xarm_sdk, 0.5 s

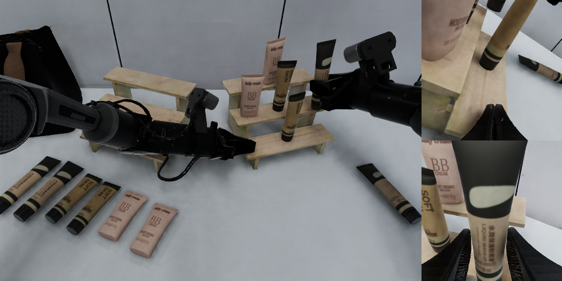R 509 -235 147, 83 47 -31, 50 -86 4, 29. L 434 -95 54, 18 -94 -28, -83 -30 47, 0. Camera 29 -13 439, 74 -2 -68, -1 -100 1
right.set_servo_cartesian([509.1, -234.8, 147.3, 173.2, -72.1, 36.8])
right.set_gripper_position(250)
left.set_servo_cartesian([433.8, -94.9, 53.9, 120.3, -56.7, -15.1])
left.set_gripper_position(0)

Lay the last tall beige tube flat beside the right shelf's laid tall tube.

right.set_servo_cartesian([448.7, -260.5, 114.2, 163.7, -43.7, 33.8])
right.set_gripper_position(0)
left.set_servo_cartesian([433.8, -93.0, 43.0, 122.0, -55.6, -16.0])
